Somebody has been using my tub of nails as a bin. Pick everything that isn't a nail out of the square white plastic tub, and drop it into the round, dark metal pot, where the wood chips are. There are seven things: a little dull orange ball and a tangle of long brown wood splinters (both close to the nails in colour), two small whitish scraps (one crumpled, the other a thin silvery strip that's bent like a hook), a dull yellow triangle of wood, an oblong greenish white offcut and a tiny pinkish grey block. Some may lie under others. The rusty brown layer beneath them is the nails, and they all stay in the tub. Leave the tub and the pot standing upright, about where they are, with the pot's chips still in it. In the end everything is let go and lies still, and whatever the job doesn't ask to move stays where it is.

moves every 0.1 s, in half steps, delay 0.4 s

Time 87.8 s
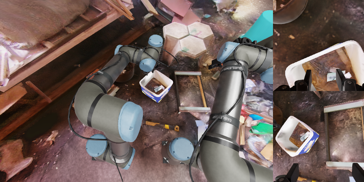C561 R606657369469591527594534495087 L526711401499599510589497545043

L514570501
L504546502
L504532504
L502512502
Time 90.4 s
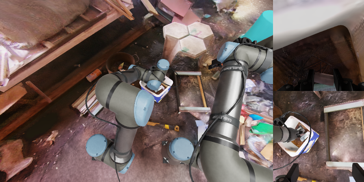C561 R606657369469591527594534495087 L539749397498599512586496551035

L500484498
L500466496
L502450496
L503430492
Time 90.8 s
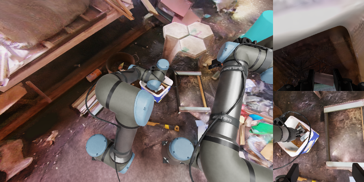C561 R606657369469591527594534495087 L539749398498599512586496551035

L503420490
L503400488
L503392488
L505392488
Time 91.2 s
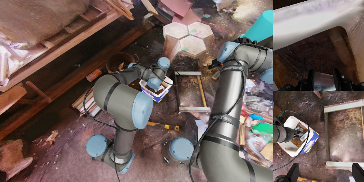C561 R606657369469591527594534495087 L539743397497599511586496551035

L503402490
L503428492
L503448494
L502476496
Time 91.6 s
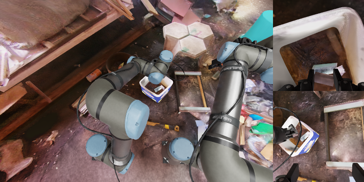C561 R606657369469591527594534495087 L539726395497599511586496551035

L502486500
hold
hold
hold
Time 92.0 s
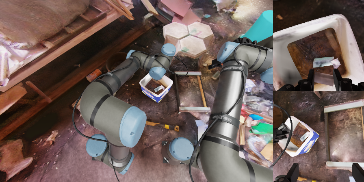C561 R606657369469591527594534495087 L540714393498599512586496551035

hold
L489496507
L479494512
L451490529496500498490
L430488539
L402488557494500499490
L389488563496500500490
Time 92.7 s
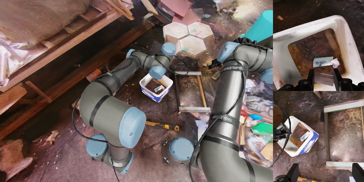C561 R606657369469591527594534495087 L539713394498599512586496551035

L378492572494500499490
L378496572494500499490
L378498572494500499490
L378502572494500499490
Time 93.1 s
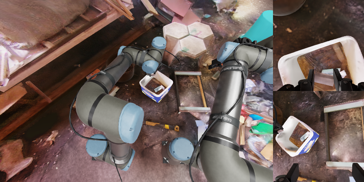C561 R606657369469591527594534495087 L525711402498600509586497551035

L378510572494500499490
L380518572494500499490
L389546565494500499490
L398568560494500499490
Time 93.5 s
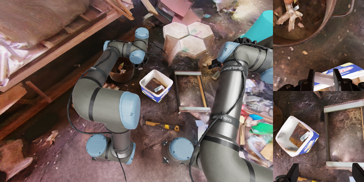C561 R606657369469591527594534495087 L503710415499600506586498552035

L423596545
L444604533496500500490
L470598517
L481584510
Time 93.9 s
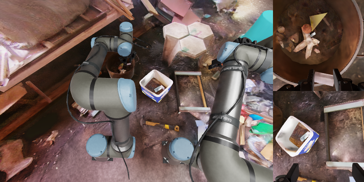C561 R606657369469591527594534495087 L481714427499600502586500552035

L492558503500500500524
L494542501500500500524
L496520500500500500524
L498510500498500500518
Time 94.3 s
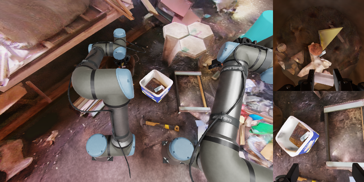C561 R606657369469591527594534495087 L472731433499600500586501552035

L500504500498500500505
hold
hold
hold
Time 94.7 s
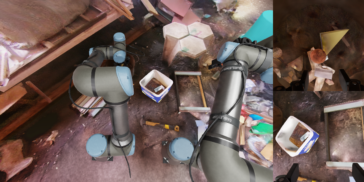C561 R606657369469591527594534495087 L471738434499600501586500552056

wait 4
L502486496500506498500
L507474495502512498500
L518440486502530498500
L526416482502542498500
L548392467502558496500
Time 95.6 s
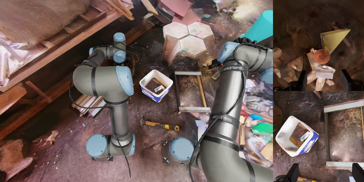C561 R606657369469591527594534495087 L471738434499600500586501551058

L563386456504564496500
L587402436506572497493
L600420430506574497493
L613454419506578497490
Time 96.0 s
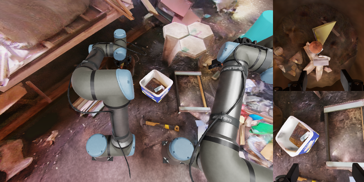C561 R606657369469591527594534495087 L474727431501600501594499533058

L617472415506580499500
L619492411508580499494
L619496411508580499500
L619504413508576499494
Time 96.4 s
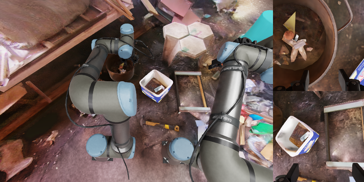C561 R606657369469591527594534495087 L490711420504600503599496489052

L621508414508574499500
L614534423508566499495
L607558430508560499500
L581584452506548501500
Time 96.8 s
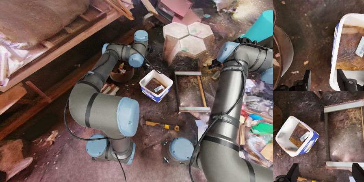C561 R606657369469591527594534495087 L512709405507600505581497442046

L560594468506540501500
L531588487502522500500
L519578492500508500500
L508552499
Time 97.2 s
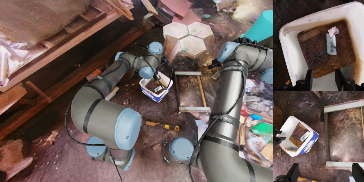C561 R606657369469591527594534495087 L532716392510599507551501414041

L506538499
L502516500
L500508498
hold
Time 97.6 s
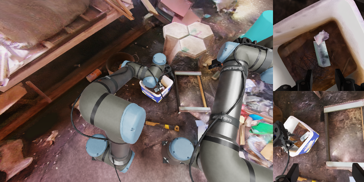C561 R606657369469591527594534495087 L538731389511599507539502408041

hold
L500508498
L502518500
L504534502
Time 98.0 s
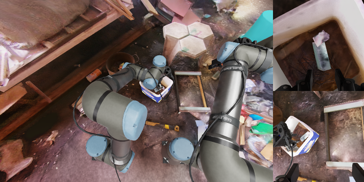C561 R606657369469591527594534495087 L539734389511599507539502408041

L506544503
L506546501
L506542503
L504536502
L502532502
L502526500
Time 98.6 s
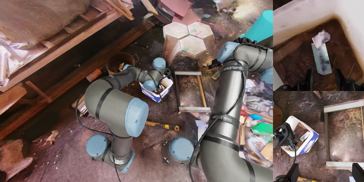C561 R606657369469591527594534495087 L539740389511599507539502408041

L502522500
L502516500
L502512500
L502506500500500500490
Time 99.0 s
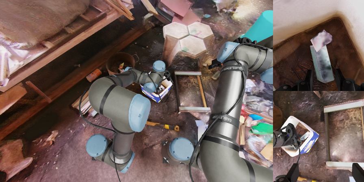C561 R606657369469591527594534495087 L540747390511599507539502408041

L500502500500500500490
L500500500500500500460
L500500500500500500469
L500500500500500500470
